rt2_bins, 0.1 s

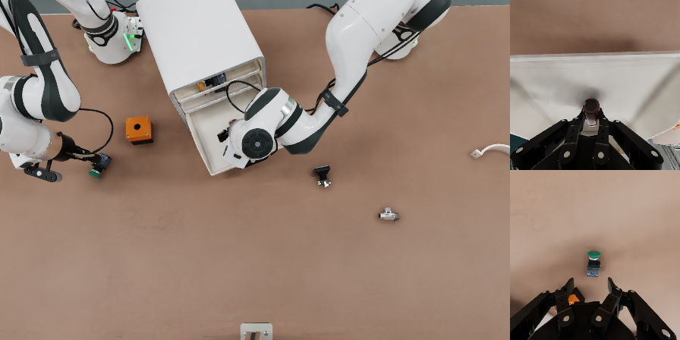R 478 -510 104, -20 6 -98, -29 -96 0, 74. L 383 -52 99, -53 -21 -82, 38 -93 0, 30. Camera 865 30 1038, -34 -2 -94, 0 100 -2

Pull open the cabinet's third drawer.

0 128 128 128 128 128 128 44 128 128 128 128 128 128 254
